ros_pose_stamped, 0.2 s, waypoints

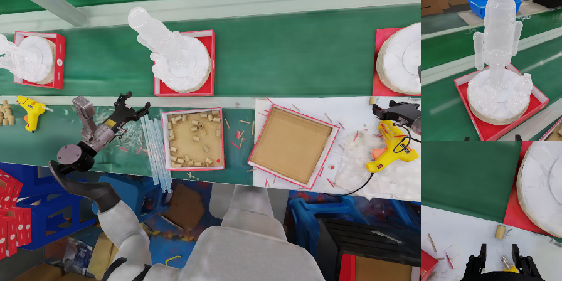R 443 -335 71, 38 15 -91, 35 -94 -1, 39. L 361 438 154, 76 -30 -58, -37 -93 0, 71. Camera 324 51 762, -9 19 -98, 14 -97 -20
right_pose: {position: {x: 0.4434, y: -0.3346, z: 0.0714}, orientation: {x: -0.962, y: -0.175, z: -0.204, w: 0.040}}
right_gripper: {position: 0.0391}
left_pose: {position: {x: 0.3610, y: 0.4378, z: 0.1537}, orientation: {x: 0.873, y: -0.166, z: 0.450, w: 0.085}}
left_gripper: {position: 0.0706}

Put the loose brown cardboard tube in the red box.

right_pose: {position: {x: 0.4455, y: -0.3365, z: 0.0726}, orientation: {x: -0.962, y: -0.176, z: -0.204, w: 0.036}}
right_gripper: {position: 0.0394}
